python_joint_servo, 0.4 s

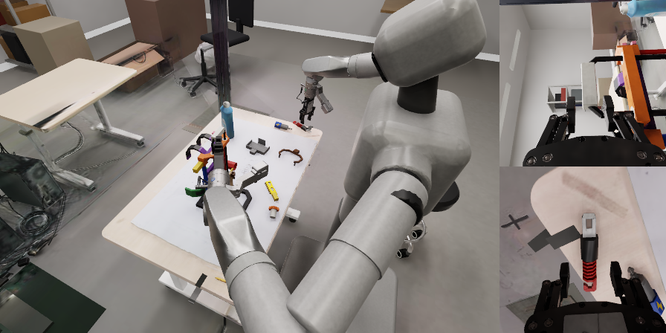R joints 52 74 -70 -63 -57 -67 32, 351 -573 59, -1 -1 -100, 43 90 -1, 43. L joints -57 68 80 -109 24 -18 15, 458 79 327, 51 -86 0, 0 1 -100, 29. Camera 95 614 844, 32 -65 -69, -90 -44 0
right.servo_j([0.912, 1.298, -1.221, -1.108, -0.999, -1.173, 0.563])
right.gripper.move(0.043)
left.servo_j([-0.999, 1.186, 1.391, -1.902, 0.411, -0.312, 0.259])
left.gripper.move(0.029)

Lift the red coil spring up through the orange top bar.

right.servo_j([0.872, 1.250, -1.236, -1.052, -1.096, -1.131, 0.456])
right.gripper.move(0.044)
